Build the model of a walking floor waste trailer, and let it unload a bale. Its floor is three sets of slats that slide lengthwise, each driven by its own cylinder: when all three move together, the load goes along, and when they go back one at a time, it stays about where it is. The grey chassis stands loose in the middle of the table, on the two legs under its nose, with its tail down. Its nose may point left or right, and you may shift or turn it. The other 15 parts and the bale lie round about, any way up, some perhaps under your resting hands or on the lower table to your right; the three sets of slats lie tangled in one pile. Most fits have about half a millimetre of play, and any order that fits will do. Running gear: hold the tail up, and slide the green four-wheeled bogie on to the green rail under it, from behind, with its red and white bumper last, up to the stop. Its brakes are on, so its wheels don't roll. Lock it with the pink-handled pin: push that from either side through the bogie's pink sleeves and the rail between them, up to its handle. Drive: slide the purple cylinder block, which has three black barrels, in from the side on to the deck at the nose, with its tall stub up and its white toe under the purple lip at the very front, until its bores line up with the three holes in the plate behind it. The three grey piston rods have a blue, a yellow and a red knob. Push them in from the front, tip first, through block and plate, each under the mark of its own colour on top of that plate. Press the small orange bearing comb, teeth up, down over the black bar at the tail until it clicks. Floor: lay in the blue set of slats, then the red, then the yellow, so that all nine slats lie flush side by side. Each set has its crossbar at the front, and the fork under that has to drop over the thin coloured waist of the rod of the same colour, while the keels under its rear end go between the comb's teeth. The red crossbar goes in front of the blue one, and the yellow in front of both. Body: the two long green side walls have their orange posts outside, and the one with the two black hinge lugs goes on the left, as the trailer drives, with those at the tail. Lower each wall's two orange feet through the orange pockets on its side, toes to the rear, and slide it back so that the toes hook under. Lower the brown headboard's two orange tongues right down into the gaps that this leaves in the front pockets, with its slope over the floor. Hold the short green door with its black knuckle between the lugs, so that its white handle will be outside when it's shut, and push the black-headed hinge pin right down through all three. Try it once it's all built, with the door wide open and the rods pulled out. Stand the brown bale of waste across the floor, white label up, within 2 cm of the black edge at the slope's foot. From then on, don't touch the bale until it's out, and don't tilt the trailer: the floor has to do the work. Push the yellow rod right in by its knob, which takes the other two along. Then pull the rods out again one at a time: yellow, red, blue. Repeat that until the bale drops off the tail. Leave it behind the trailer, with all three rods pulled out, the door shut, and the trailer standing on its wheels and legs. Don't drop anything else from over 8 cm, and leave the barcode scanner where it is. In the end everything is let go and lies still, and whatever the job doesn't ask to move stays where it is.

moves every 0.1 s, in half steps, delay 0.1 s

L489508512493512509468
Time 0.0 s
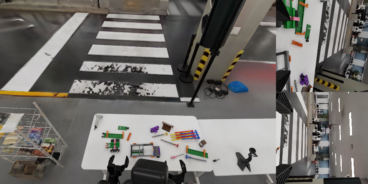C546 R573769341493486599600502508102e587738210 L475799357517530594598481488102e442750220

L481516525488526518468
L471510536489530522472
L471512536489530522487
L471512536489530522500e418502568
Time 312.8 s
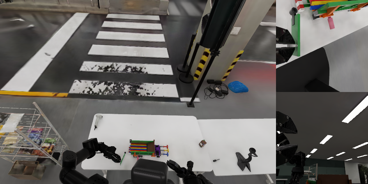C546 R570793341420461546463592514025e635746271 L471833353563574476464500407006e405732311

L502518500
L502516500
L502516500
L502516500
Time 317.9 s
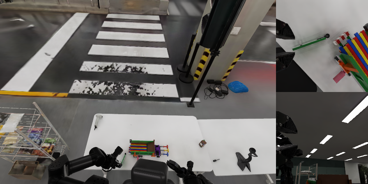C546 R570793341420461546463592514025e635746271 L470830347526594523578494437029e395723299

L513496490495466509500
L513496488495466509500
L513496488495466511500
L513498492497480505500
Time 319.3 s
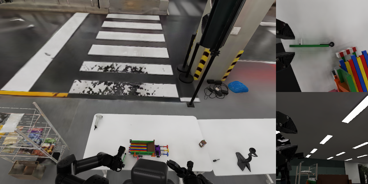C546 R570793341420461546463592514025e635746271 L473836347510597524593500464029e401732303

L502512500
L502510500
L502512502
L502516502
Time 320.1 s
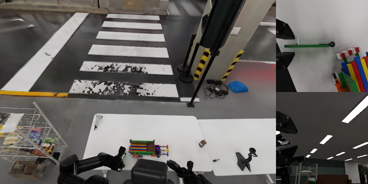C546 R570793341420461546463592514025e635746271 L473841348510597524593500464029e403734305

hold
hold
L502502498500500500472
L502500498500500500472
L500500500500500500480
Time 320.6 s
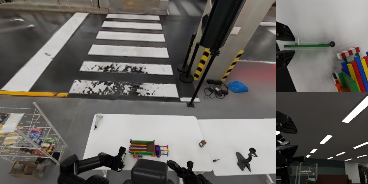C546 R570793341420461546463592514025e635746271 L474841348510597524593500464013e403734305

hold
L500500500500500500495
L500500500500500500495
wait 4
R527512506490506489500 L500472500
R554524511483514478500 L500446502500502500495
R543516506488510484500 L499456508
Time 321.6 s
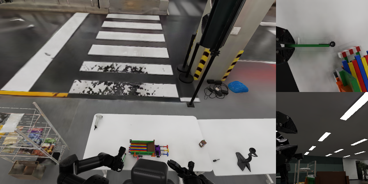C546 R574795342420467550468594511025e636743271 L474838347510597523593499463006e403733304

R531514502490508487500 L496454513502508500495
R537518507488512485500 L491440509500514500495
R545518508488512484500 L493430521502516500495
R541518507488510484500 L493432523502520500495
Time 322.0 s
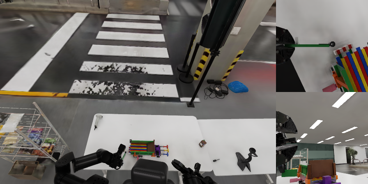C546 R582799344422481559480598505025e641736269 L473828349511597522590499457006e400727305

R544518508485512482500 L489430526502524500495
R543518506485512482500 L486428528504524499495
R551522505485512478500 L485434538502530500495
R562528510480516474500 L482440545502536502495
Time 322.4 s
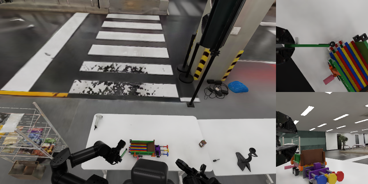C546 R592803346426498567493600496025e645727269 L471815352516597519581499441006e398720306

R539516507488510485500 L487462538504520501495
R535516503488508485500 L489478538502520500495
R551526507483514478500 L487486540500532500495
R539516505488510484500 L489484538502520500495
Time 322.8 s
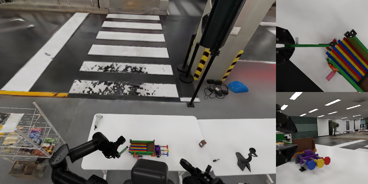C546 R602807348433515573507599485025e648719271 L468808359519597516567499426006e398716310

R534516501488510485500 L490486534502522500495
R553526507483514478500 L486488542500532500495
R539518505488508484500 L492488531500520500495
R534518501488508485500 L490490530500522500495
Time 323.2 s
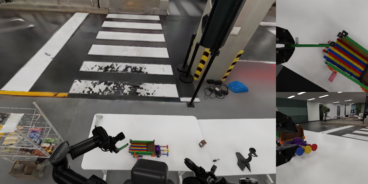C546 R612811350443531576518595475025e650710275 L466806367522597513552500415006e400713312

R553528505481516478500 L485490540500534500495
R539518505488510484500 L490488532500520502495
R534518501488508485500 L490492528500520502495
R553528503481514478500 L487488540500532500495
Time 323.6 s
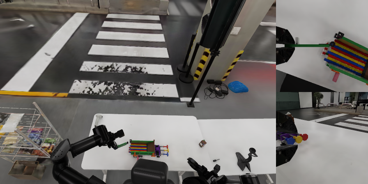C546 R620815351453544577527590464025e650704279 L464804374524597509536500407006e400711314

R539516505488510484500 L486492530500522500495
R535514505488510485500 L486500532500522500495
R553526507483516478500 L486502544500532500495
R538514509490510483500 L486502534500520502495
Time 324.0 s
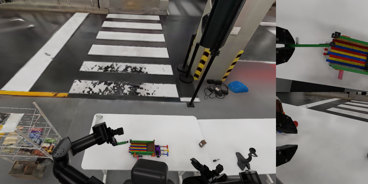C546 R630820352468559574535580452025e650700282 L462802381526597504517500401006e402709317

R531512508490508487500e498488516 L485520536500518502495
R547520508485512482500e498490514 L486536546500528500495
R540514511488510484500 L483534541500522500495
R531514508490510487500 L483540537498518500495
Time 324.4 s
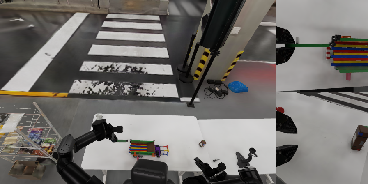C546 R640824353481569570540571442025e650698284 L460806389526597500499501400006e406710322

R538514511490510483500 L486548544498522500495
R542514512490512483500 L484558549498522502495
R523508509493508491500 L484540530500512502495
R534514510490510487500 L508532515500504500495
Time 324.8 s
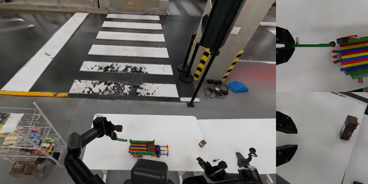C546 R647827355494575565543561433025e650698284 L458815397525597496484500401006e414715328

R556524511483514478500 L532534512500504500495
R538514513490510485500 L533524506
R538512515492512485500 L508508503
R558524510485516478500 L496500503
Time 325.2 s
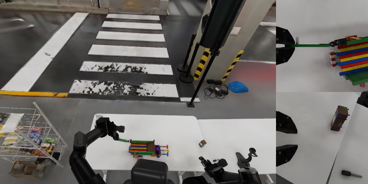C546 R656831356508581558544549425025e650702282 L462820399525597495481500402006e419718331

R540514511492512485500
R543510516492512485500
R559518516485514478500
R541510517492512487500e489554481
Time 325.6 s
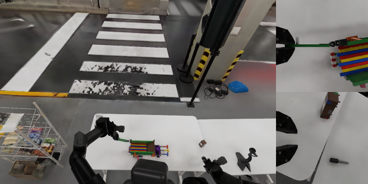C546 R666835356525585547544534416025e649713275 L462820399525597495481500402006e419718331

R541510519492512485500
R558522512483516476500
R536518511490512487500
R532512516494510489500
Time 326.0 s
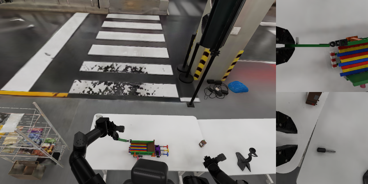C546 R675839358540584536539520410025e645726273 L462820399525597495481500402006e419718331

R544514508490512483500
R538520509488512485500
R521510509495506493500
R519508507495506493500
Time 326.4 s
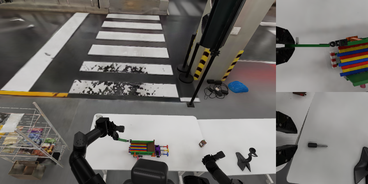C546 R683841360550582528534510407025e642735277 L462820399525597495481500402006e419718331

R521510503493506491500
R517510506495506493500
R517508504495504495500
R512508502495504495500
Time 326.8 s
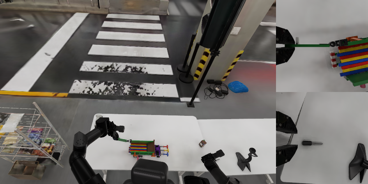C546 R687843361556580522531505405025e639739280 L462820399525597495481500402006e419718331

R512506502497504494500
R510508503497504494500
R512508502495504495500
R506506503
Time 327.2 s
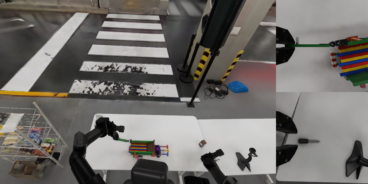C546 R690844361560578519529501404025e637741283 L462820399525597495481500402006e419718331

hold
hold
hold
hold
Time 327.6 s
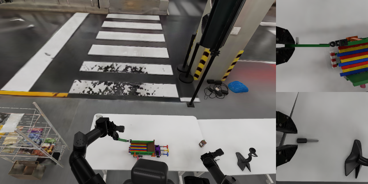C546 R691844361560578518528500404025e636742284 L462820399525597495481500402006e419718331

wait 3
R504504501
R508508501
R508508501
R508508501
R508510503
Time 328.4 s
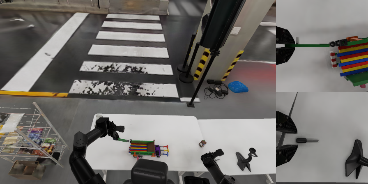C546 R692846361560578517528500404025e635743285 L462820399525597495481500402006e419718331

R508508501
R508508501
R510510501
R508508501
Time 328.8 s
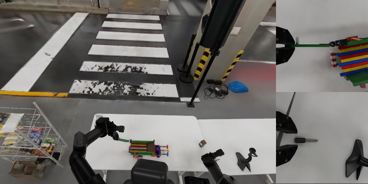C546 R693848362560578518528500404025e634744286 L462820399525597495481500402006e419718331

R508508501500500498500
R510508503
R506510501
R510508501
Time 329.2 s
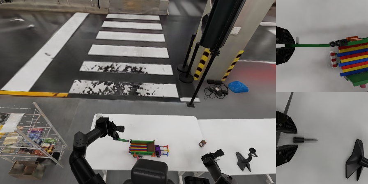C546 R695849362561578517528499404025e632746288 L462820399525597495481500402006e419718331

R510510503
R508508501
R508508503
R508510503
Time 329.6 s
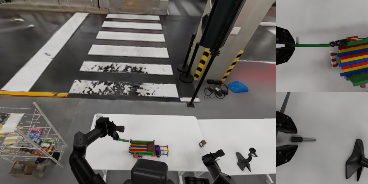C546 R697851362561578517528499404025e631747291 L462820399525597495481500402006e419718331

R508508501
R508508501
R508510503
R508508503
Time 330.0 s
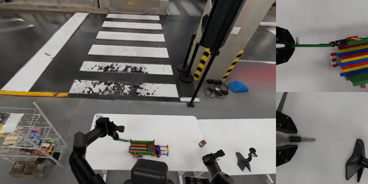C546 R698853363561578518528499404025e629748293 L462820399525597495481500402006e419718331

R508506503
R510508503
R506510501
R508508501
